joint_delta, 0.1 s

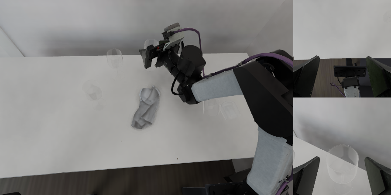R joints 24 122 57 68 -6 1, 508 -66 120, 86 50 6, 50 -87 -2, 87. L joints 12 86 110 -88 5 10, 273 357 299, 45 0 -89, 0 -100 0, 87. Camera 51 0 563, 48 -7 -88, -7 -100 4

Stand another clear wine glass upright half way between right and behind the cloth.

R491419432447478496501
